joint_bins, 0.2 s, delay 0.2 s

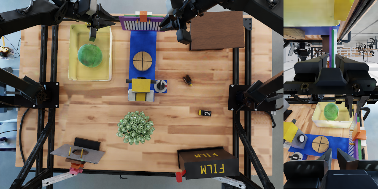R joints -44 108 96 -50 -36 -42, 242 -66 202, -16 68 -72, 99 15 -8, 9. L joints 60 104 60 -1 52 39, 300 129 127, -2 -90 -45, 100 -2 0, 14. Camera -14 -5 737, 3 2 -100, 2 -100 -2

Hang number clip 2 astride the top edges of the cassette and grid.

134 123 124 118 138 133 56 128 128 128 128 128 128 46
